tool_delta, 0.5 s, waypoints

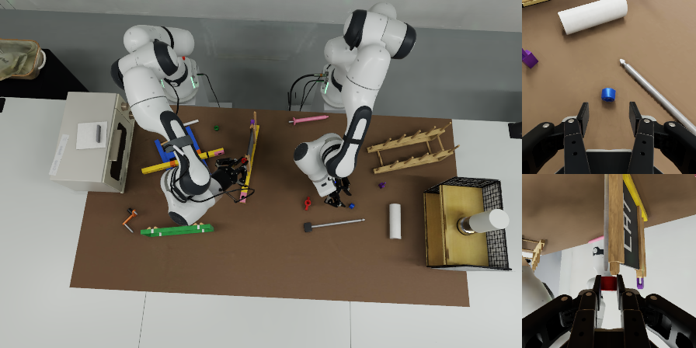R -70 1234 393, 55 49 68, -78 0 63, 21. L 339 1400 285, 61 71 -37, -52 0 -86, 51. Camera 1449, 0 96 27, 100 0 0

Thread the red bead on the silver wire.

R500497499500502501479 L500500500500500500499
